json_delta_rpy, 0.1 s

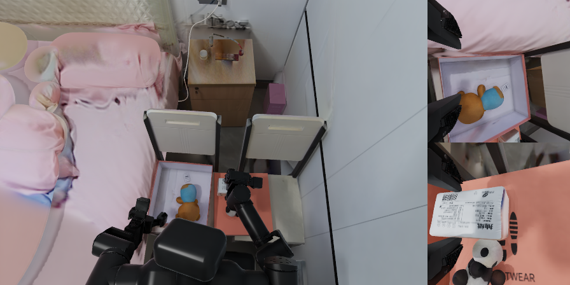R 427 -108 81, 9 15 -99, -100 4 -8, 79. L 269 228 217, 56 -7 -83, -16 -99 -3, 82. Camera 59 -44 1442, 41 1 -91, 5 -100 1

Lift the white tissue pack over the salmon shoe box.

{"right": {"position": {"x": 0.7, "y": 4.3, "z": 17.4}, "rotation": {"roll": 0.4, "pitch": -1.9, "yaw": 1.7}, "grip": 0.47}, "left": {"position": {"x": 3.8, "y": -2.7, "z": 1.6}, "rotation": {"roll": -2.1, "pitch": 0.7, "yaw": -1.0}}}
